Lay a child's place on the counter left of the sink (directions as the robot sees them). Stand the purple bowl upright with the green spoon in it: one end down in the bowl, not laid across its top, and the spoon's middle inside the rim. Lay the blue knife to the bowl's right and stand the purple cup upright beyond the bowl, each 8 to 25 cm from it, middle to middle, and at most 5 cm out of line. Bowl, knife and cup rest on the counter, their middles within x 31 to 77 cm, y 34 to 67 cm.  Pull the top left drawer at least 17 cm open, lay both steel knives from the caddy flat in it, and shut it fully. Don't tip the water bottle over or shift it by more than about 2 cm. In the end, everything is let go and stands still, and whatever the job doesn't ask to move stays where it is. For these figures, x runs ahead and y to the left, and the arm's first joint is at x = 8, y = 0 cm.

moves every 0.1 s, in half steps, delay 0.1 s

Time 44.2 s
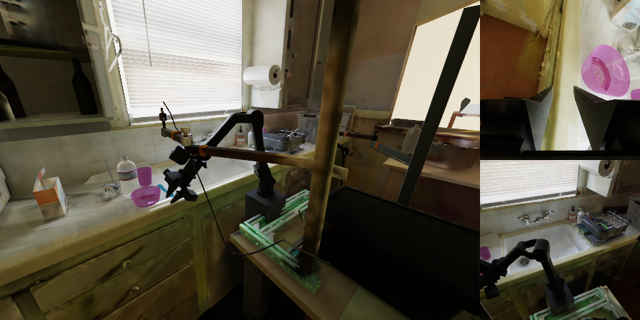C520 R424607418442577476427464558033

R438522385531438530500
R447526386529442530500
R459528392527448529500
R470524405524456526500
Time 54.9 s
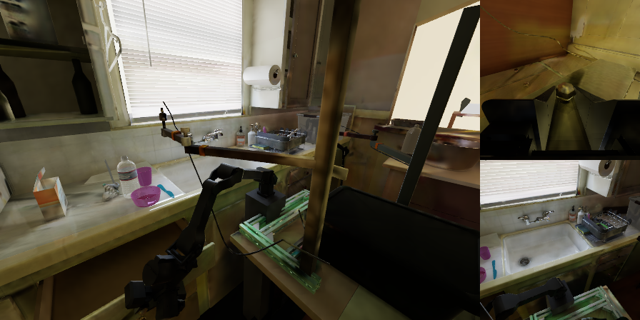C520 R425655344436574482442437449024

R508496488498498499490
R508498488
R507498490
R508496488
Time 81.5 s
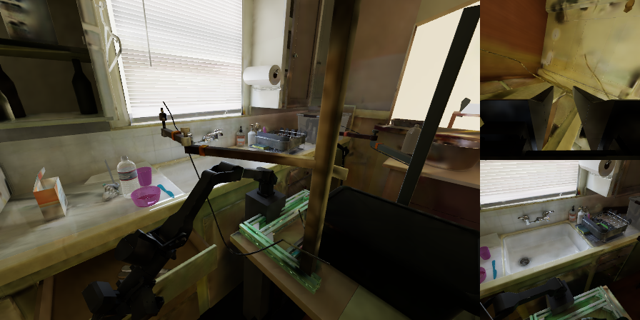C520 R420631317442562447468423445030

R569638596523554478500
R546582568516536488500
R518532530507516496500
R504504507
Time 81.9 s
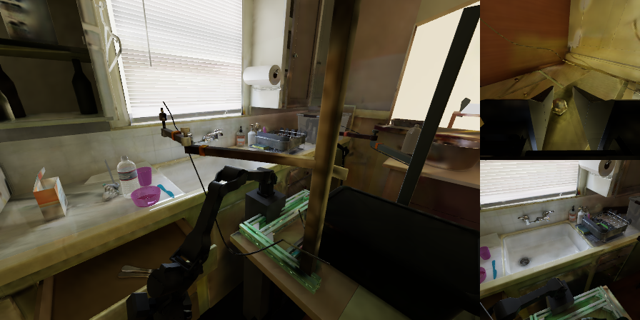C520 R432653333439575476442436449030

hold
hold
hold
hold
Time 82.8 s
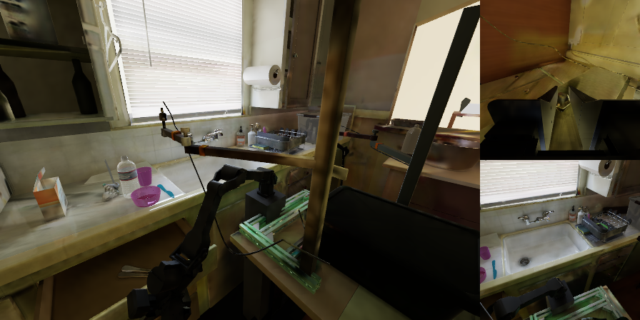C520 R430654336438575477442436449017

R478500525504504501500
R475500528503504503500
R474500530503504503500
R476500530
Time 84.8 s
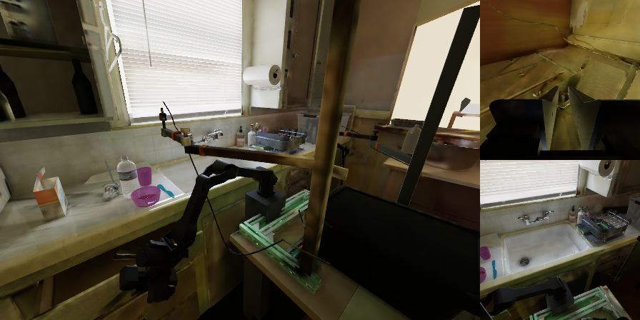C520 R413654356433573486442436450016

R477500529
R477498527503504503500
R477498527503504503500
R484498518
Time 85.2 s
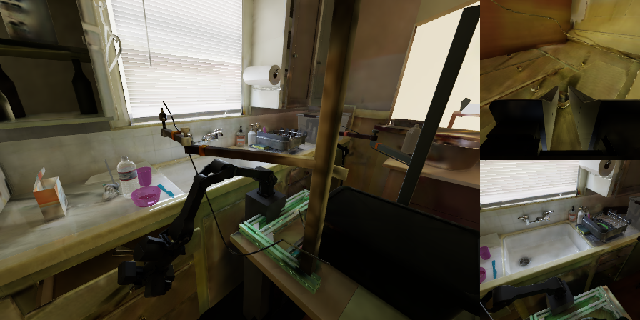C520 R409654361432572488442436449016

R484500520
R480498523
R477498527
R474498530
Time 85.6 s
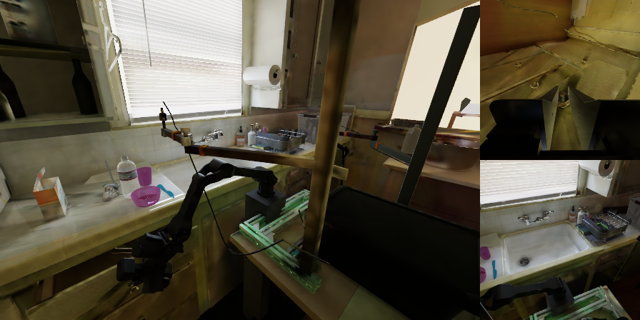C520 R407654364431572489442437449016

R477500529
R477498527
R477498527
R477498527
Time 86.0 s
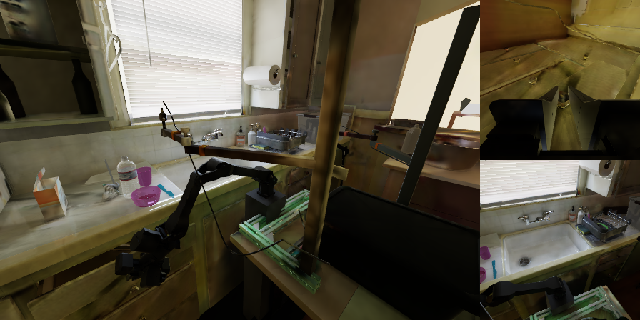C520 R403654369431572489442436449016

R484498520
R484498518
R484498518
R484498520
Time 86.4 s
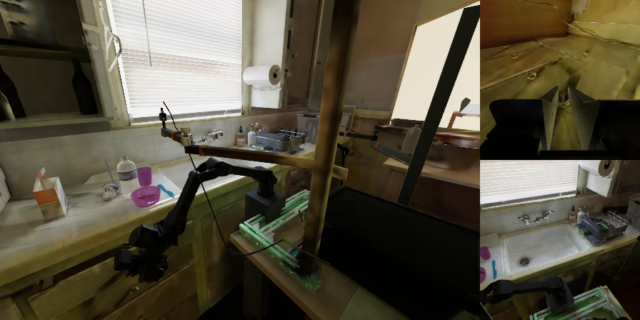C520 R400654372431572489441437450016

R484498520
R484500518
R485498516
R487498515
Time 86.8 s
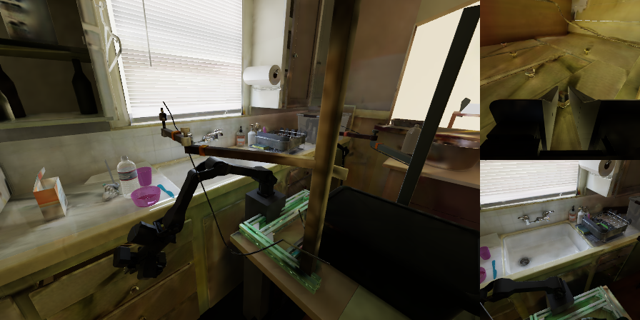C520 R397654375431572489441437450016

R490500514
R490498512
R490498514
R488496511
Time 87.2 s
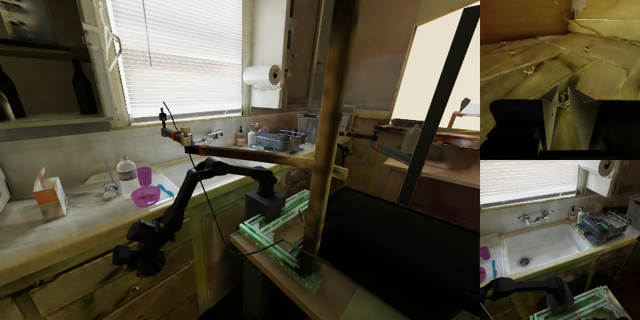C520 R396654377432572489441436450016

R490500512
R491500510
R491498510
R490498512
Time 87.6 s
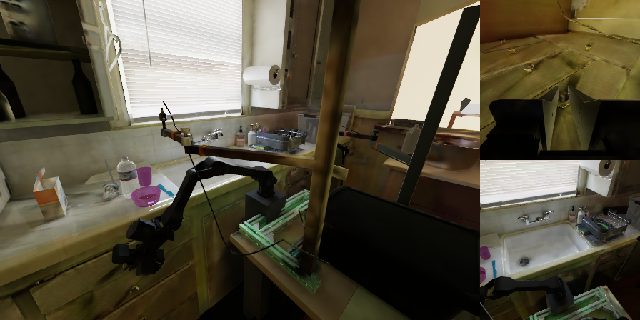C520 R395654379431572489441436450016

R491498510
R490500512
R490498512
R490496514
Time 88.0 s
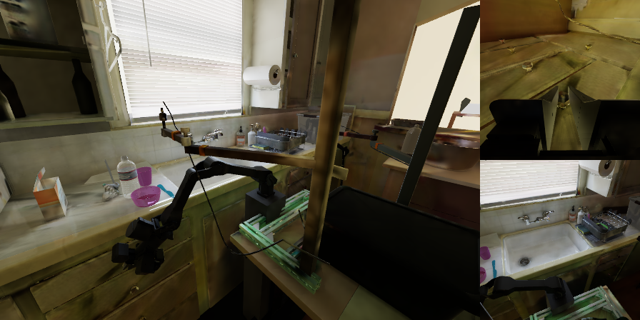C520 R394654379432572488441437450016

R492498514
R490498512
R491498510
R493496510
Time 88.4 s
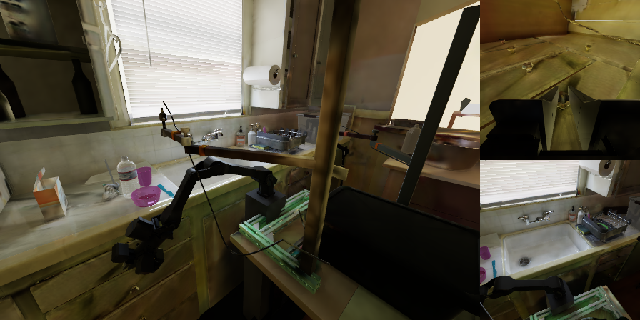C520 R394654379432573487442437449016

R493494510
R493496510
R494498513
R493496510
R492498512
R493496510
R492496512
R493496510
R494498513
R493496510
R497494511500504500500
R512484510494506492500
R533474508487508479500
R556460508480512469500
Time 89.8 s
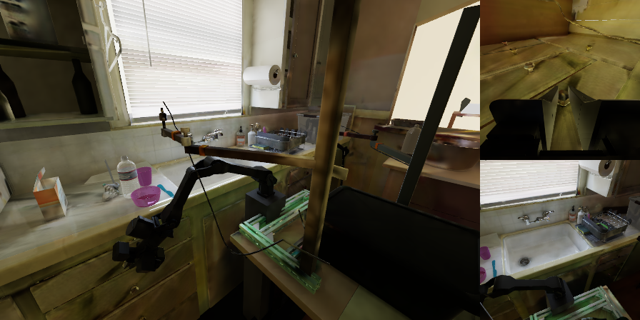C520 R395652380435575487438438452016

R584450504475514459500
R613446505471516450500
R634438513471522443500
R654434521472528439500
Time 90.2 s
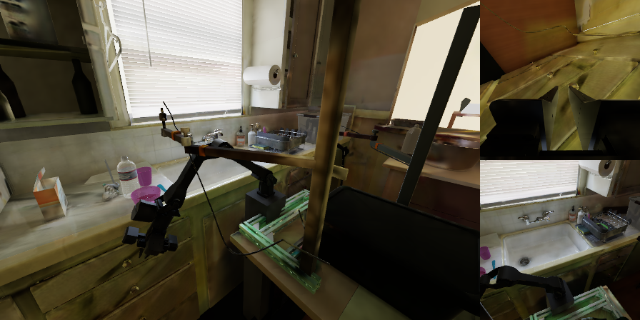C520 R413641382457588481417452470016

R668432532475532436500
R678432535480534434500
R676434538484538435500
R668438540489538440500
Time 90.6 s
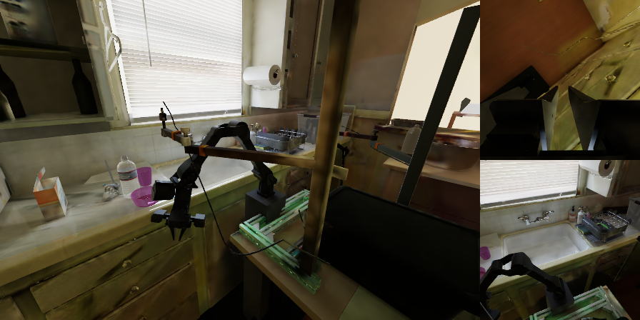C520 R447627388491596472401490498016

R652446537493534446500
R626454532497528455500
R595466524498522466500
R556480515500514479500
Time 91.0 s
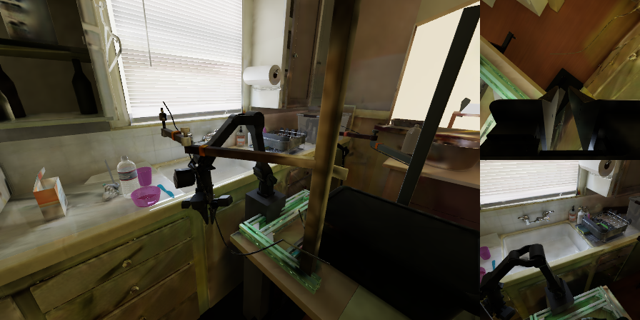C520 R475616395517593468405524521016

R521492506500506492500
R504498501
hold
hold
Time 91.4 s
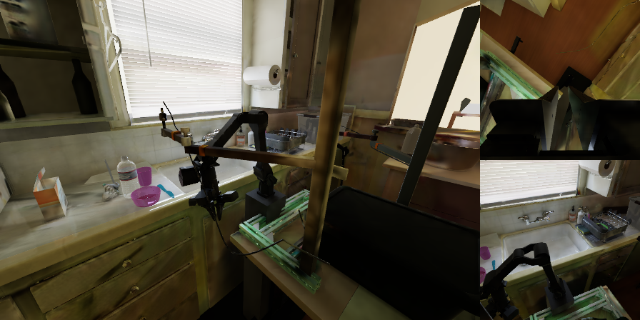C520 R480614396521592467408530525016

hold
R498500501
R486498506500508500500
R471496514500516500500
R453494524499524502500
R438490533501532504500
R426488545501538504500
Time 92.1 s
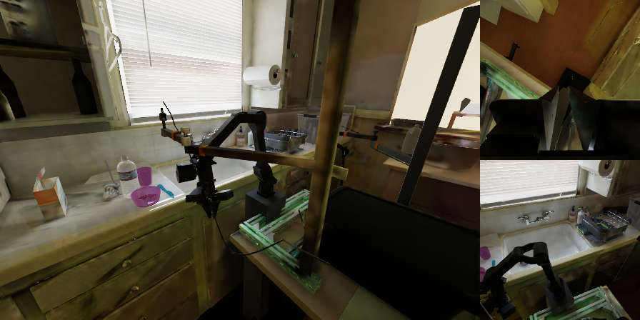C520 R473613399516592465411529536016

R414486558501546504500
R407484574501552504500
R403482594501558504500
R400480612501562504500
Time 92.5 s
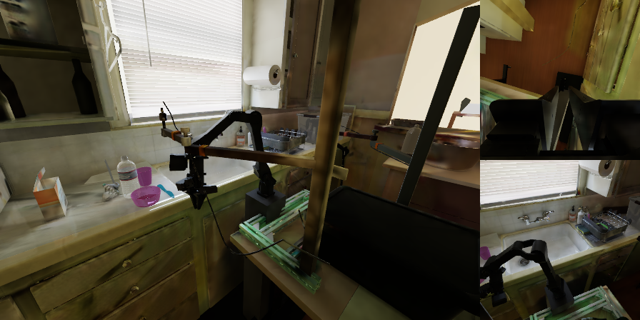C520 R456610412501593463427526563016

R402478631502568507500
R408476652502572507500
R421472673500576508500
R434470691500578508500
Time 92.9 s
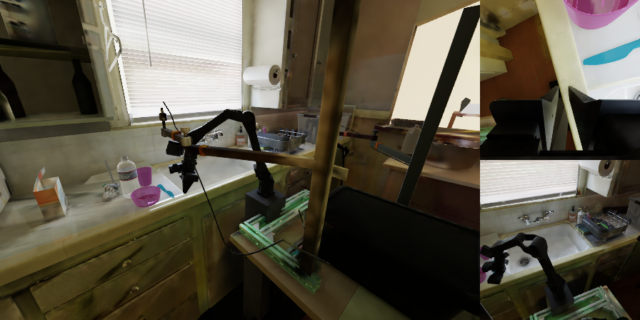C520 R437606439480593469464522590016

R454468710502582509500
R476468725502584509500
R502464735501586511500
R529462738500588513500
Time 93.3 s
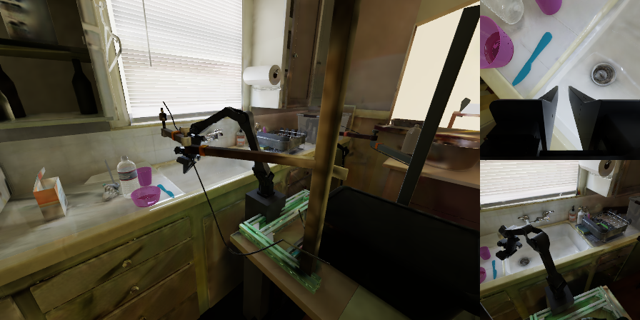C520 R430600482461591488517520596016

R558462743500588513500
R589460740500588513500
R616460731502588513500
R642460716504586516500
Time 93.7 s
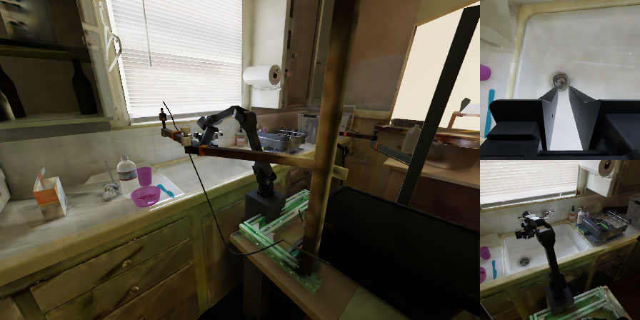C520 R443593530454588516569523569016

R665458700506584516500
R684458681506582516500
R699460658506580514500
R710460634508576515500
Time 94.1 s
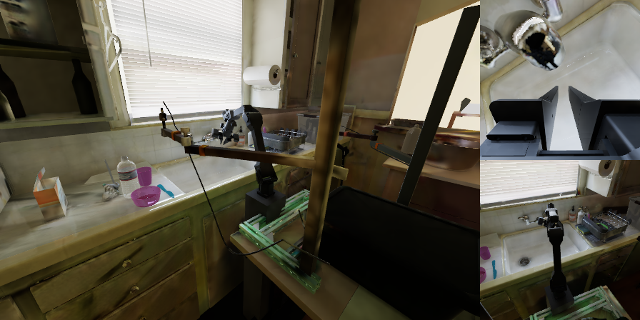C520 R477585569464582544593530521016

R716458609510572516500
R714462585511568514500
R709464563511564514500
R698466543509558511500
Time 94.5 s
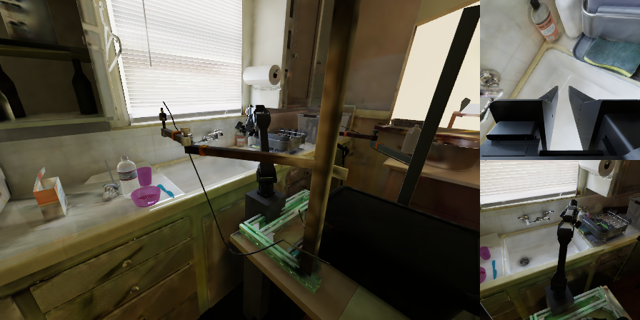C520 R520578590484576563589539476016

R684470526509552511500
R665472514510548509500
R646478502508542507500
R622480497508534507500
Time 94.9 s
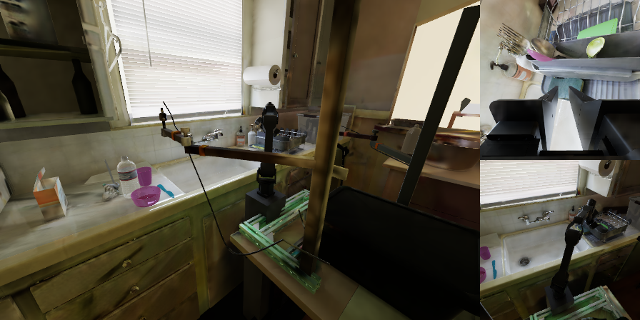C520 R556572595504571570572547449016

R598484494507526506500
R571488494505520504500
R539492495504512501500
R515498498
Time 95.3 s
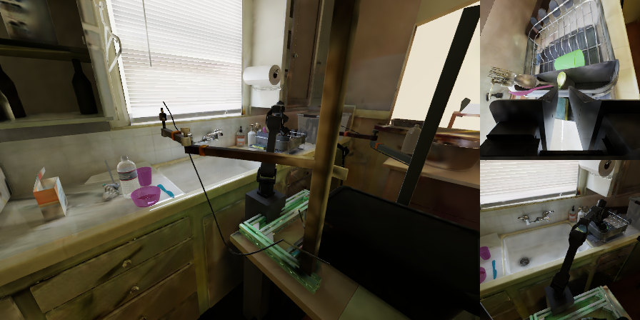C520 R574569594514568572561551440016

hold
hold
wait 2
R501508511500500500507
R502514521500500500507
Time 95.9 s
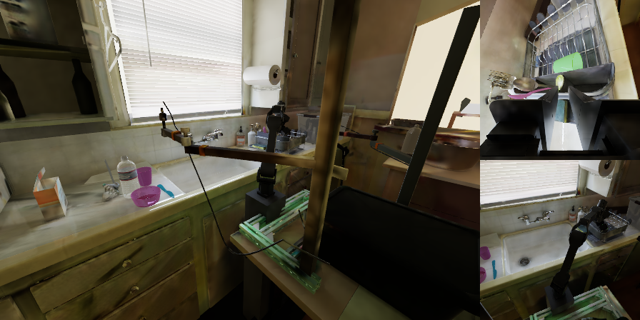C520 R575569594515568572561551439017

R501516525
R501516525
R499510516
R502510513
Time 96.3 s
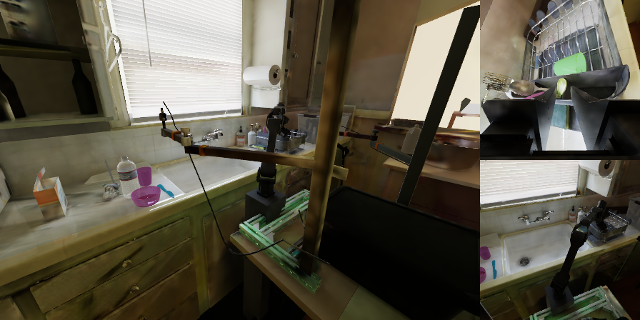C520 R575572598515568572561551439023

R503514518
R504520522
R503516518
R502514513
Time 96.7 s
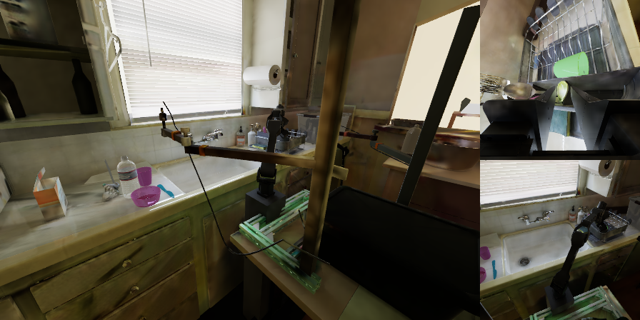C520 R576576602515568572561551439023

R501514511
R500510506502500501495
R501502502502500501495
R500502500500500500491
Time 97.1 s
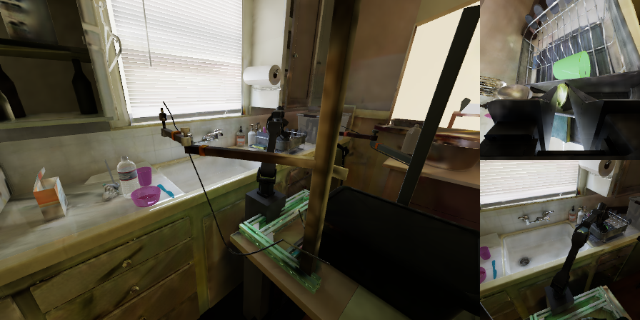C520 R576578603515567572561551439017

R500498500500500500492
R500500500500498500494
R500500500500498500495
R498500499500500500495
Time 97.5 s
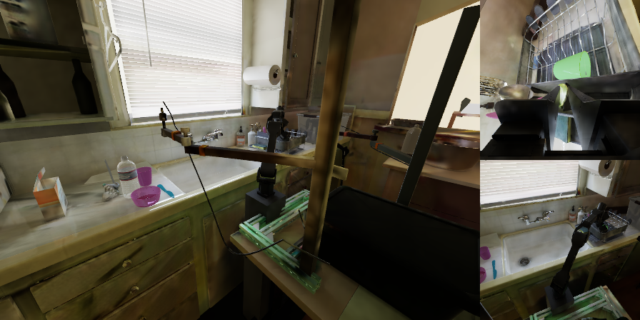C520 R576578603515567573561552440010

R500500500500500500495
R500502500500500500505
R503488497508500509500
R502480494515500519500
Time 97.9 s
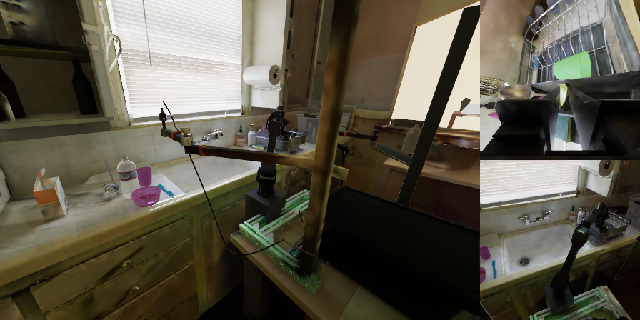C520 R576577603514567573560553440010

R504484495514502515500
R506482493512502510500
R507478490510500509505
R510474486511500512500
